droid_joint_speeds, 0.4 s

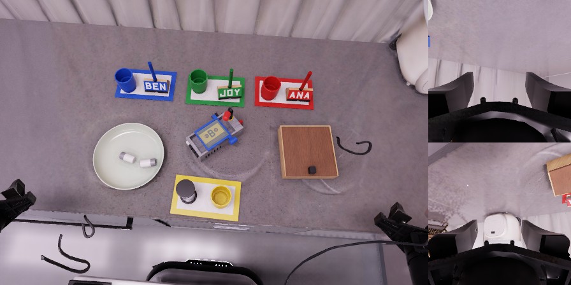R joints -34 48 -44 7 41 -9, 225 -429 192, 67 -38 -64, 49 87 -1, 67. L joints 27 48 -44 -2 40 0, 231 415 192, 70 34 -62, -46 88 -4, 65. Camera 152 -26 762, 35 1 -94, 5 -100 1

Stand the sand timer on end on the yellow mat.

[0.00, 0.00, 0.00, 0.00, 0.00, 0.00, 0.21, 0.03, 0.01, -0.01, -0.02, 0.00, 0.02, 0.23]
